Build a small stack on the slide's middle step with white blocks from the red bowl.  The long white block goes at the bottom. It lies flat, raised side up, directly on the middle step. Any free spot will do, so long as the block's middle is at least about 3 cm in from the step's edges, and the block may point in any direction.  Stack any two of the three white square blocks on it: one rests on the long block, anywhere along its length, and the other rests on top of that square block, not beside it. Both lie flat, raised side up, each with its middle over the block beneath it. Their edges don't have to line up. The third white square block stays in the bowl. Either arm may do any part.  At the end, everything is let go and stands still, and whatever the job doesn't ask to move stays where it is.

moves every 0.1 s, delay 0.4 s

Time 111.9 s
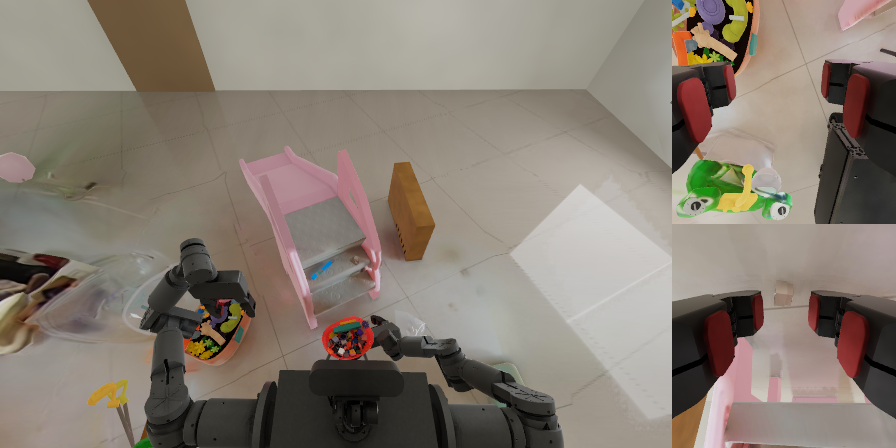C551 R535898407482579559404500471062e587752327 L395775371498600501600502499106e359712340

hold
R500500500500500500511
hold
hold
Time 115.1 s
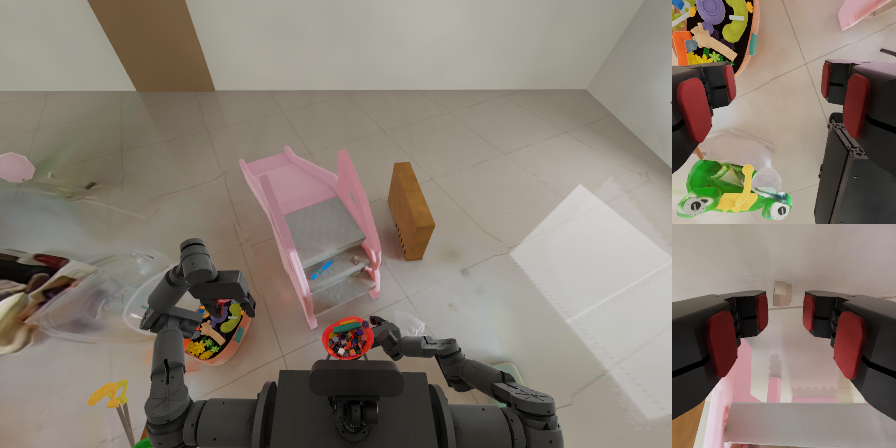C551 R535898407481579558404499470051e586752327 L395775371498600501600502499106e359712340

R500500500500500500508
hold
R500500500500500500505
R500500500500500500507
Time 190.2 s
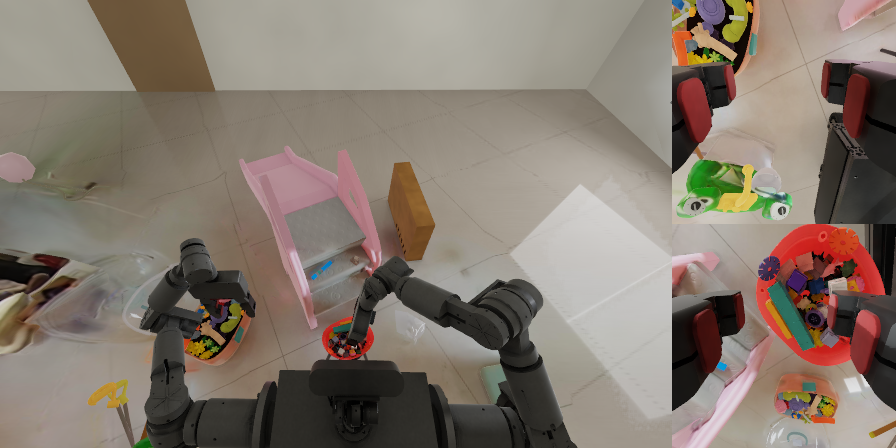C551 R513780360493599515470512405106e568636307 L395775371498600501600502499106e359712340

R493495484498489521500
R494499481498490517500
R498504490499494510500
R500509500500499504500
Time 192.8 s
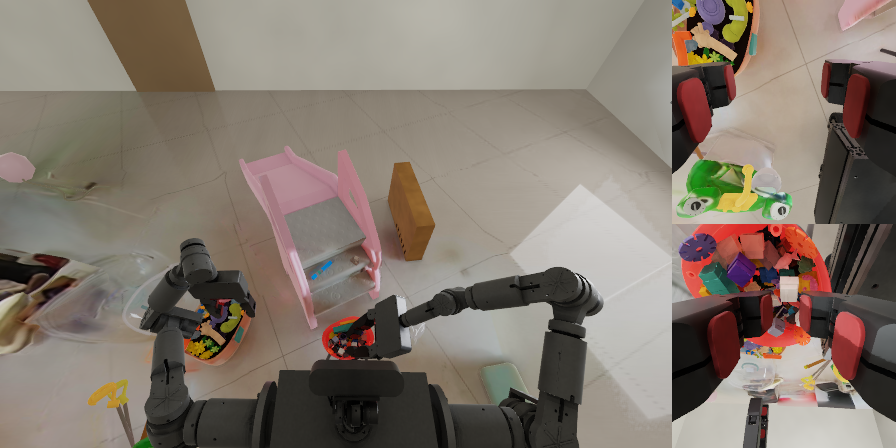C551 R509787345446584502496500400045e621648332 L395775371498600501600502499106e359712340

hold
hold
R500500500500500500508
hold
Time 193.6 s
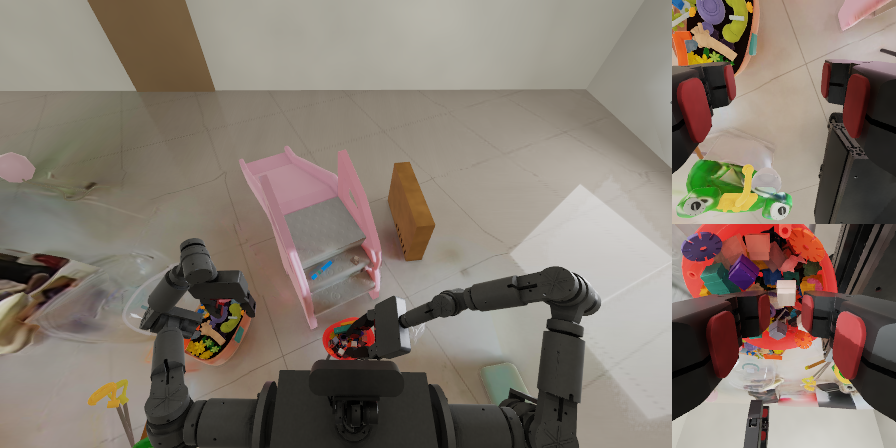C551 R509788345445584503496501400042e620650333 L395775371498600501600502499106e359712340

hold
R500500500500500500507
hold
hold
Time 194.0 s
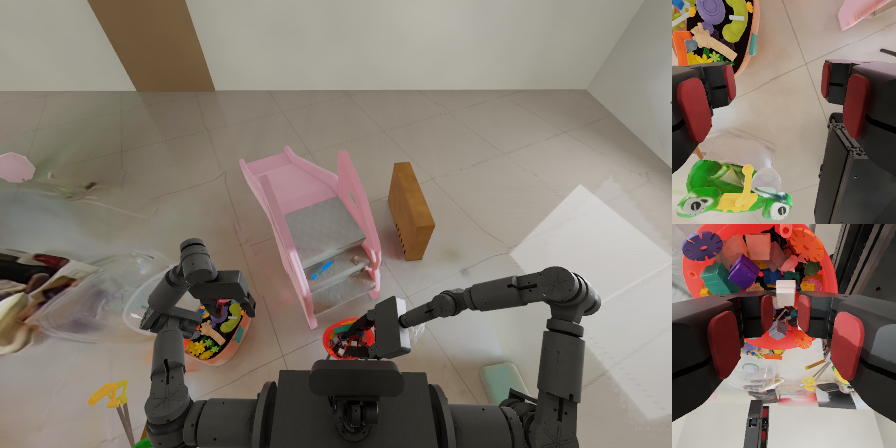C551 R509788345445584503496501400041e620650333 L395775371498600501600502499106e359712340

R500500500500500500509
hold
hold
R500500500500500500507
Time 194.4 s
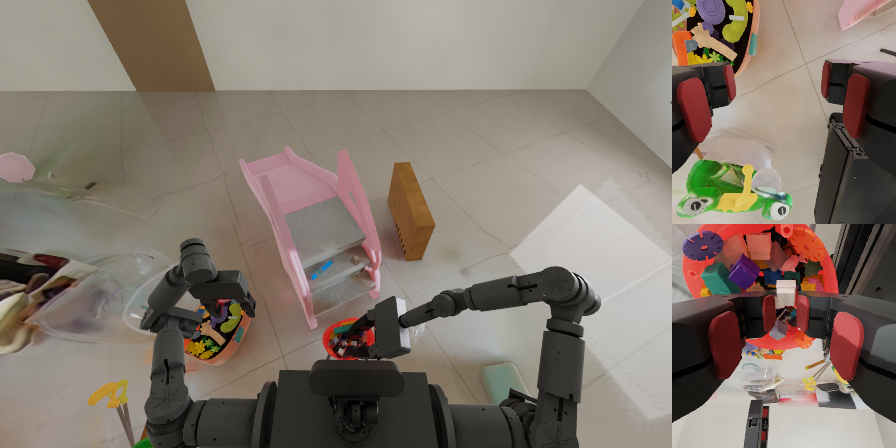C551 R509789345445584503496501400036e620650333 L395775371498600501600502499106e359712340

R500500500500500500505
R500500500500499500492
R500500500500500500492
R500500500500500500492
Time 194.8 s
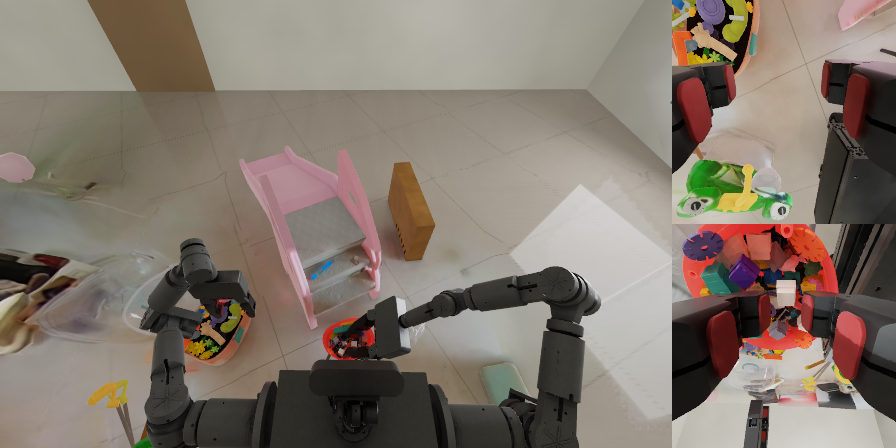C551 R509789345446584503496501400048e620650333 L395775371498600501600502499106e359712340

R500499501500500500493
R500500500500500500495
hold
hold
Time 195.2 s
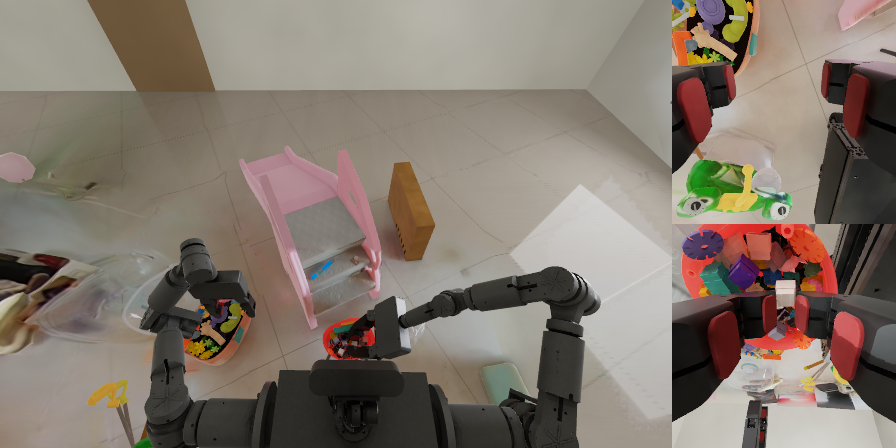C551 R509789345446584502497501400025e620650333 L395775371498600501600502499106e359712340

hold
hold
hold
hold
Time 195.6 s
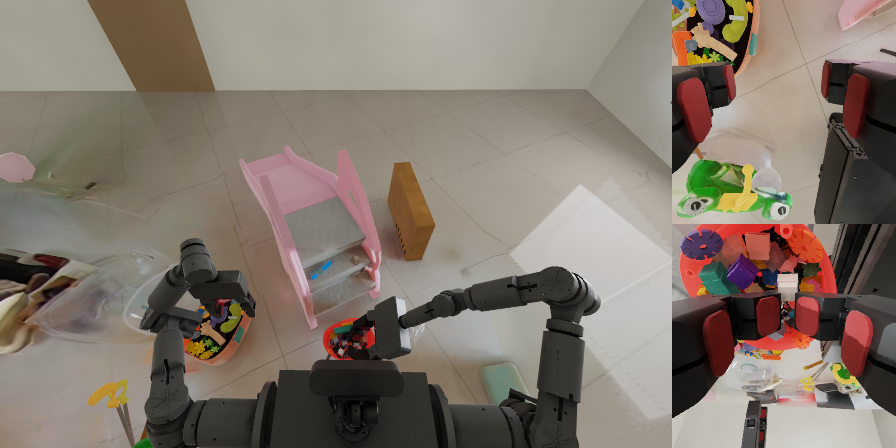C551 R509789344446584502497500400002e620650333 L395775371498600501600502499106e359712340

hold
R500499500
R500497500
R500496500
R500495500
R500497500
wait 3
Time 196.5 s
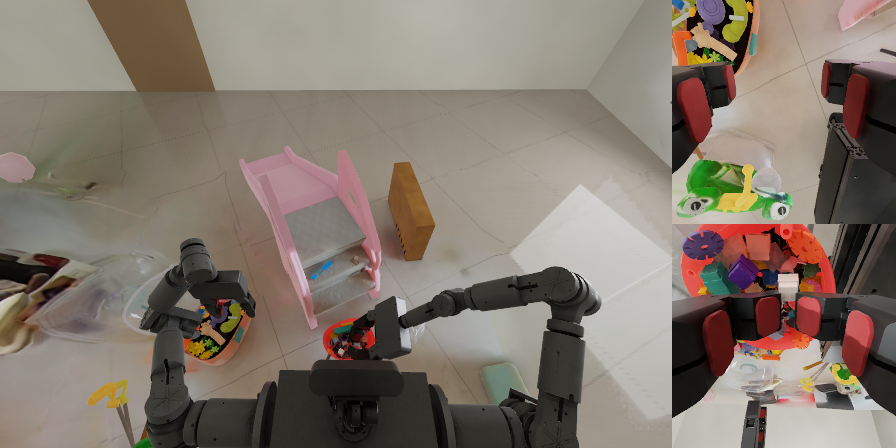C551 R509788344446584502497501400002e620649332 L395775371498600501600502499106e359712340

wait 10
R500490500
R500480500
R501470508
R503465514
R506477532499506499500
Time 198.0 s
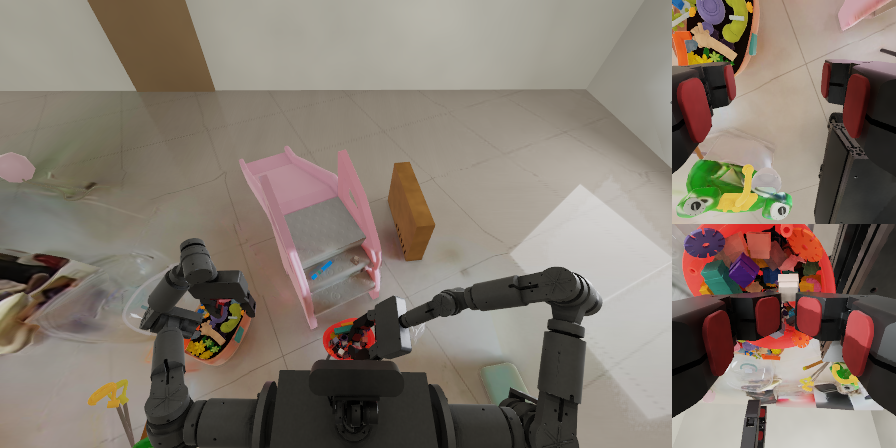C551 R509787344446584502497501400002e621648331 L395775371498600501600502499106e359712340

R508490552499512498500
R509500558499516498500e482492497
R509506559499518498500e474494499
R508507560499518498500
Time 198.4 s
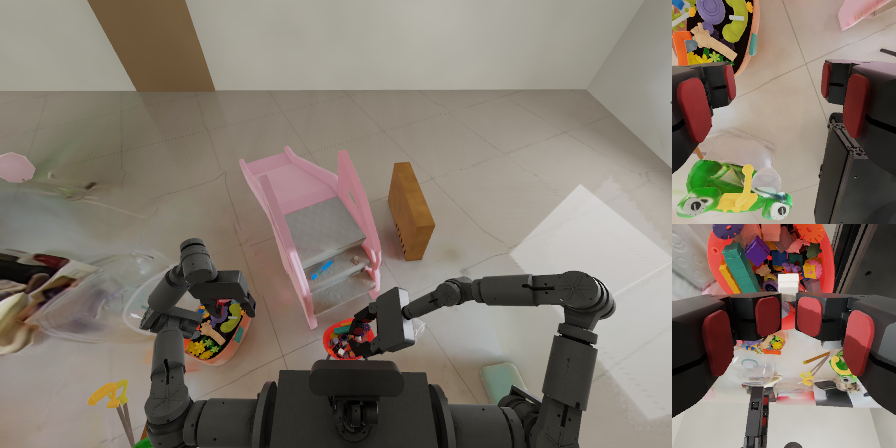C551 R510775349446584502496500400002e622642326 L395775371498600501600502499106e359712340

R509508559499518497500
R508508560500518498500
R507510560500517499500
R505511559501515500500
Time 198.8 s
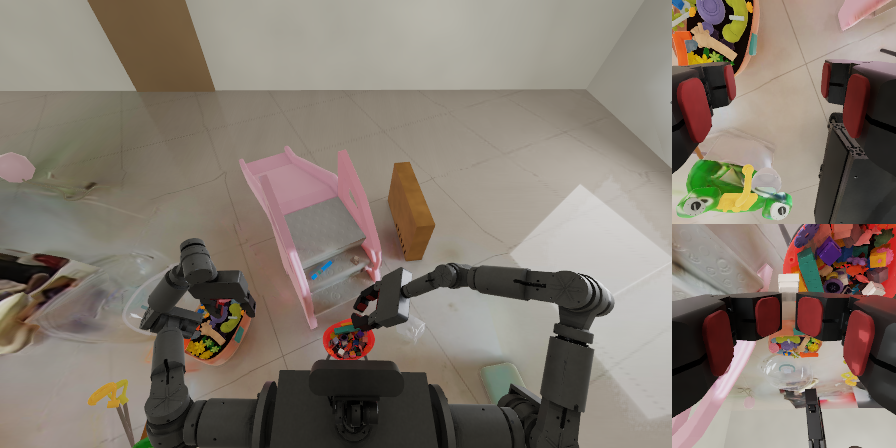C551 R515775373451586513472499404002e615640325 L395775371498600501600502499106e359712340

R504510561502515501500e469514510
R501512560502514502500e471518511
R500514558503513503500
R497515557504513504500
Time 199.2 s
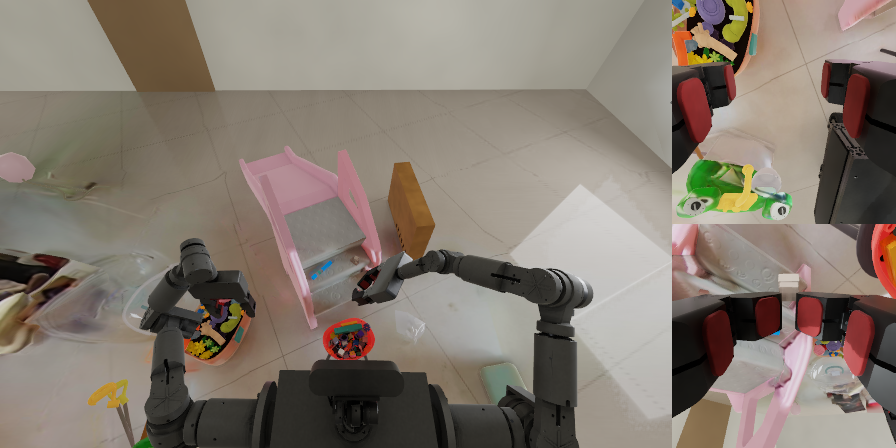C551 R519779400458587526448500415002e605643329 L395775371498600501600502499106e359712340

R496513560505512505500
R495515558505511505500
R496513558505511505500
R497512547504509504500
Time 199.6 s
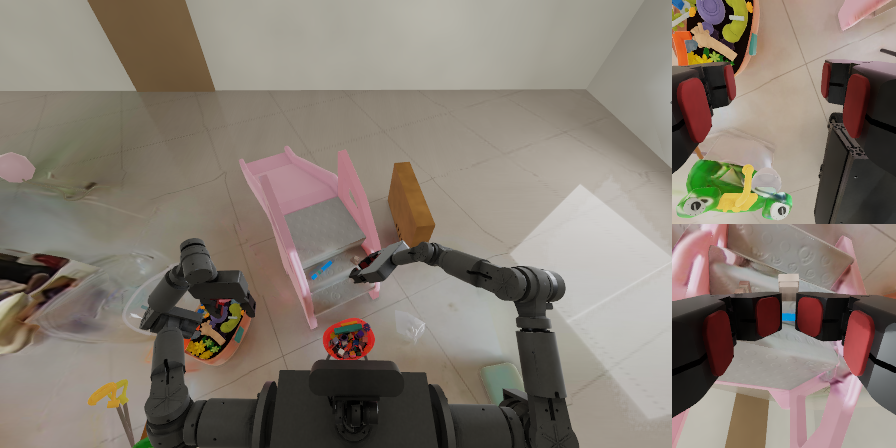C551 R520783426461584538431501427002e595653336 L395775371498600501600502499106e359712340

R497510540504508503500e483529506
R498510529503506503500e485524504
R497510520502504502500
R499512511
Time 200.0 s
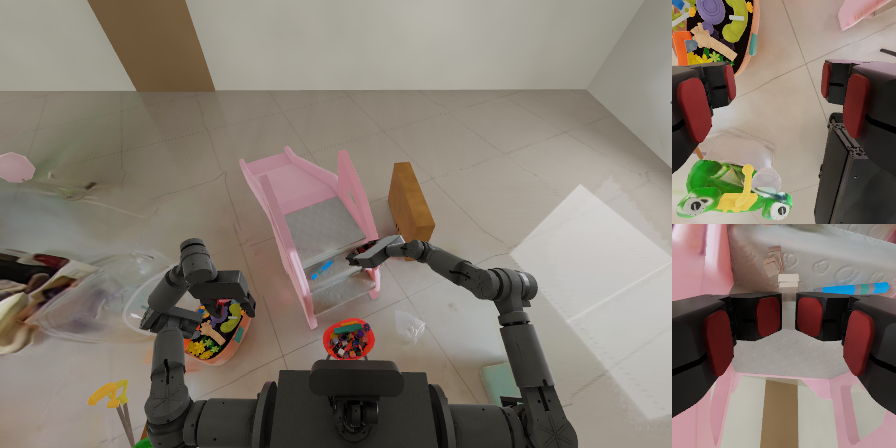C551 R519789450463578550420501440002e590667342 L395775371498600501600502499106e359712340

R498513503
R500509500
R500505500
R500502500
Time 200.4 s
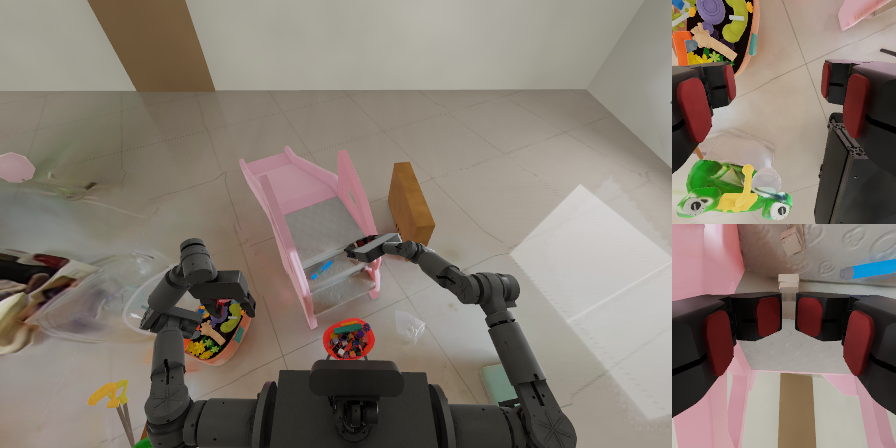C551 R518793461465575556416501446002e585677344 L395775371498600501600502499106e359712340

hold
hold
hold
R500503498
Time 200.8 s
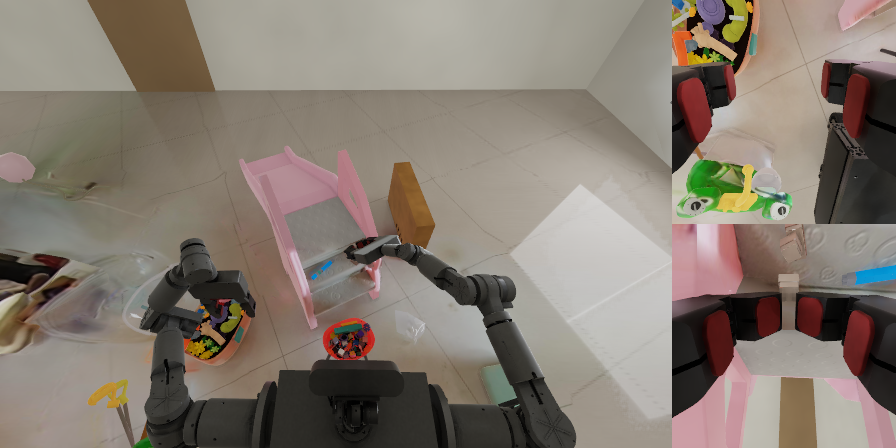C551 R518797462465575556416501446002e584680345 L395775371498600501600502499106e359712340

R500507495498500499500
R499508495
R499511494
R499511497
R500511499
R500510499
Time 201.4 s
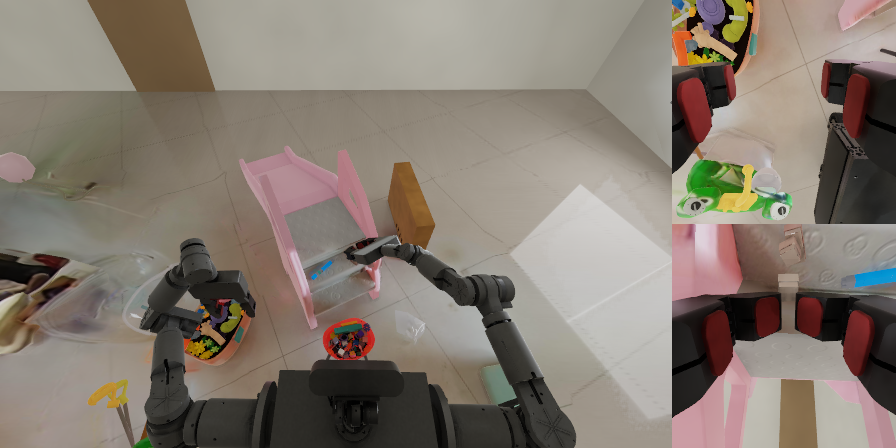C551 R518798461465576555415500447002e583681345 L395775371498600501600502499106e359712340

R500509499
R500506500
R500505500
R500503500
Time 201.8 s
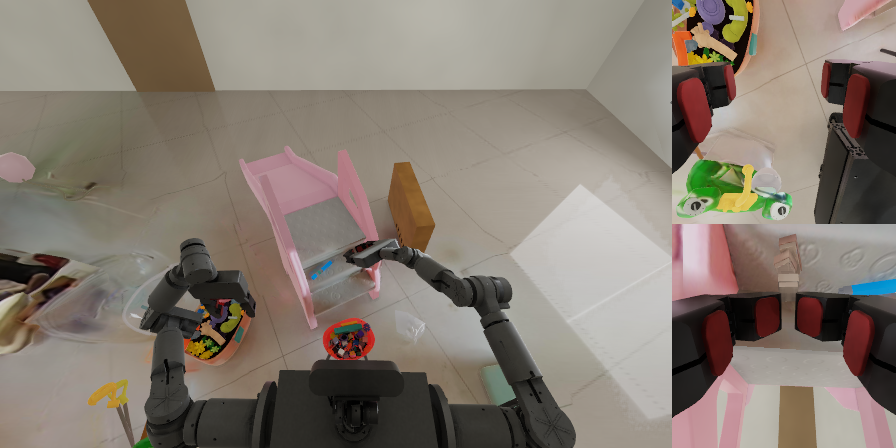C551 R517803460465576555416500446002e583683345 L395775371498600501600502499106e359712340

R500503500
hold
hold
hold
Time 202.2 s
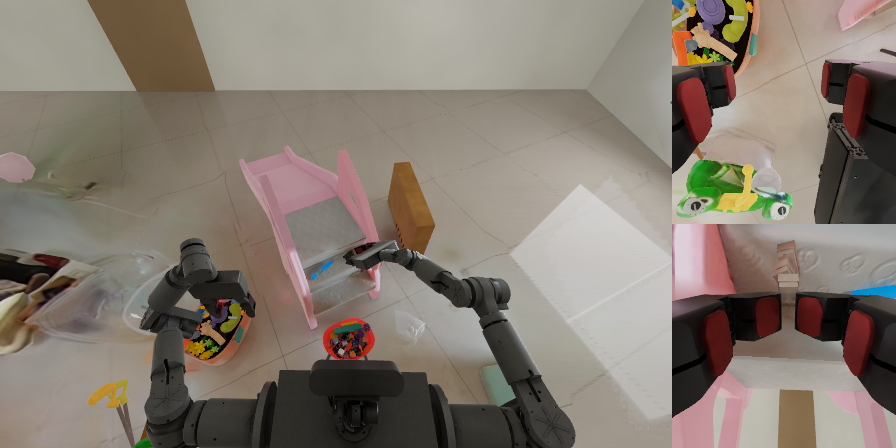C551 R517805459465576555416500446002e583685346 L395775371498600501600502499106e359712340

hold
R500499500
R500498501
R501498502
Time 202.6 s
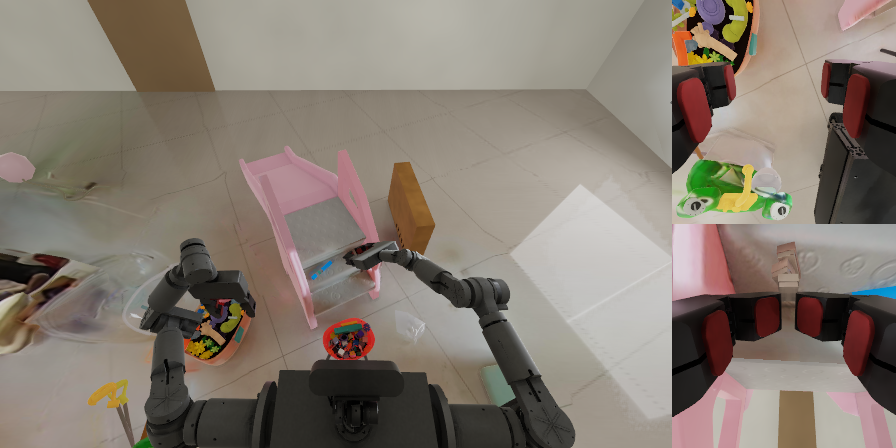C551 R517806459465576555416500446002e583686346 L395775371498600501600502499106e359712340

hold
R500501501
R500503500
R500503499
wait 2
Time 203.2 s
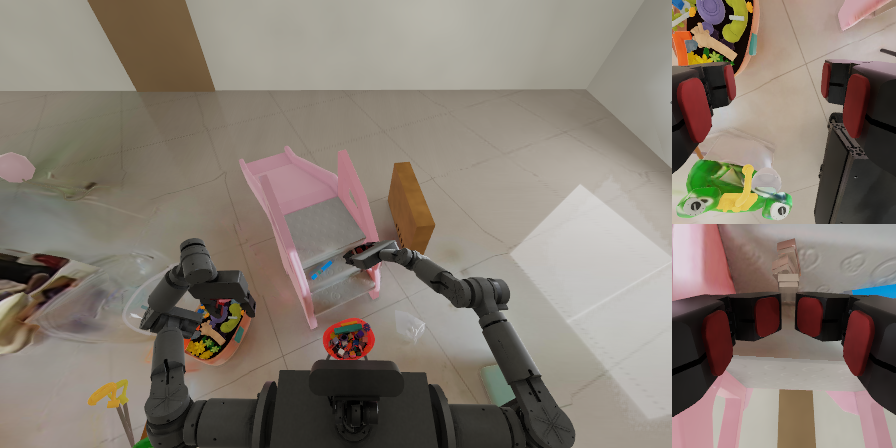C551 R517805460465576555416500446002e583686346 L395775371498600501600502499106e359712340

hold
hold
hold
R500494500
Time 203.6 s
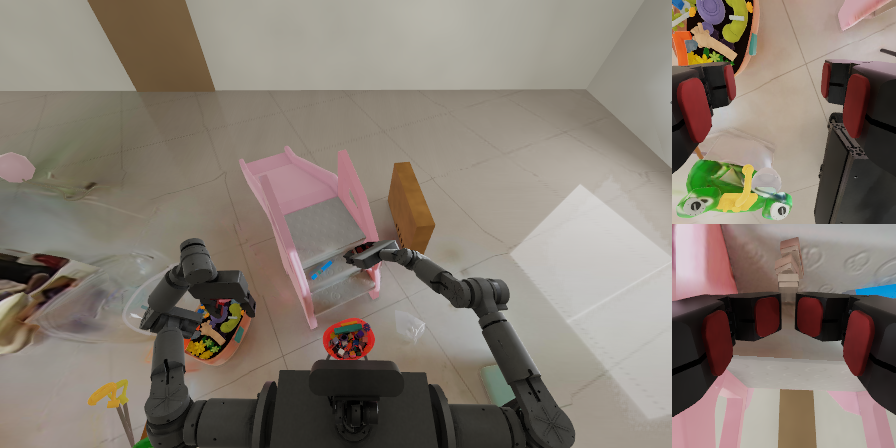C551 R517805461465576555416501446002e583686346 L395775371498600501600502499106e359712340

R499488500
R500491500
R500497500
R500502500
R500506500
R500506500
R500506500
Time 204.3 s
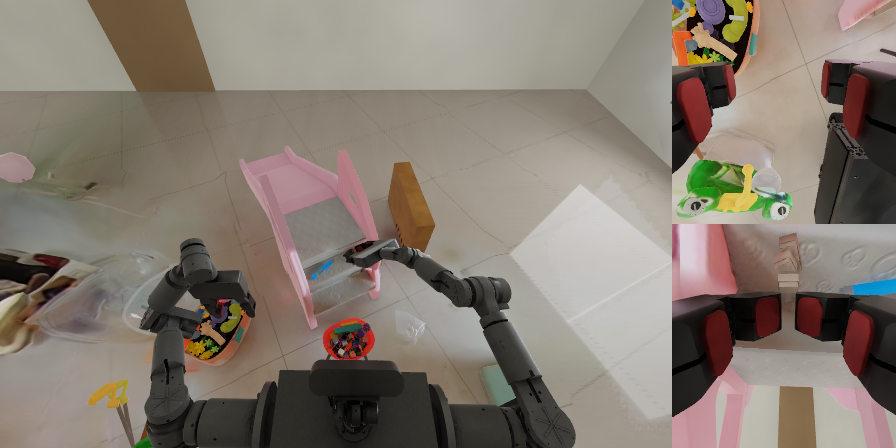C551 R517803460465576555416500446002e583684346 L395775371498600501600502499106e359712340

R500505500
R500503500
hold
hold
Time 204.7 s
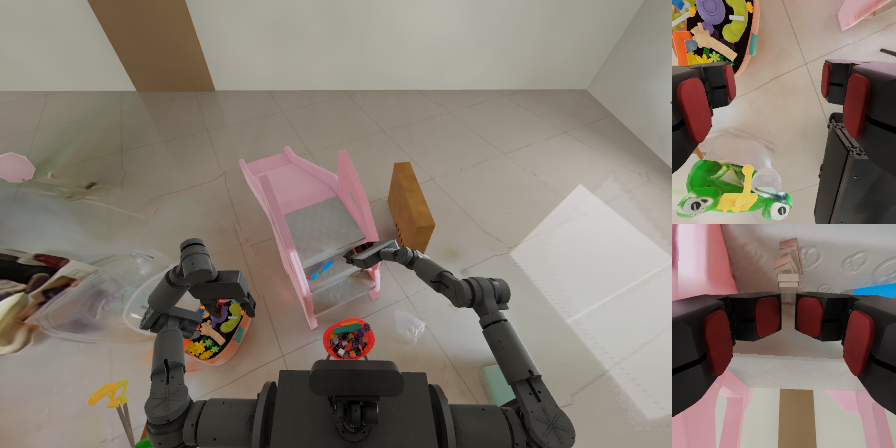C551 R517805460465576555416500446002e583685346 L395775371498600501600502499106e359712340

hold
hold
R500500500500500500540
R500500500500500500540
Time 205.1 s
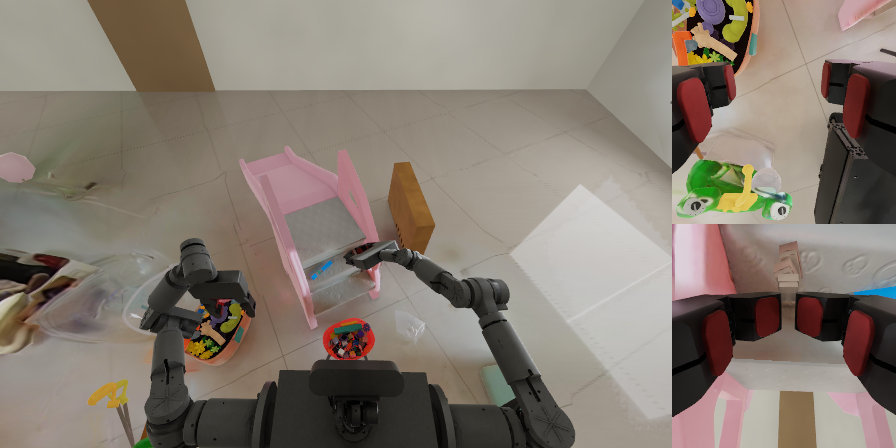C551 R517806460465576555416500446002e583686346 L395775371498600501600502499106e359712340

R500500500500500500540
R500500500500500500540
R500500500500500501540
R500500500500500500524
R500500500500501500508
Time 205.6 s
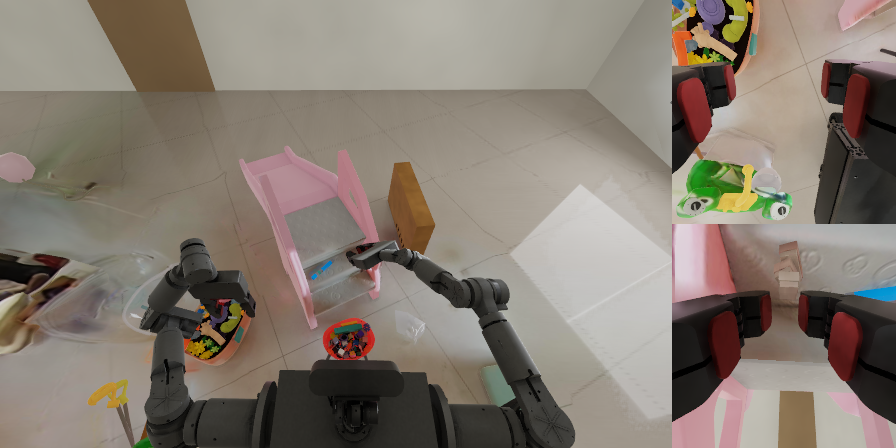C551 R517806460465576555416500446055e583686346 L395775371498600501600502499106e359712340

hold
hold
hold
hold
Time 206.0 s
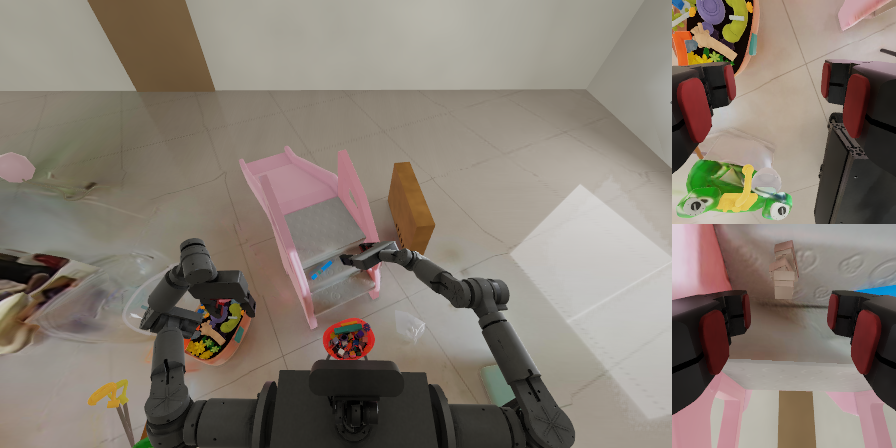C551 R516806460465576555416499446104e583686346 L395775371498600501600502499106e359712340

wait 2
R501498501
R500495501
R501491499
R502487498
R503483497
R504481496
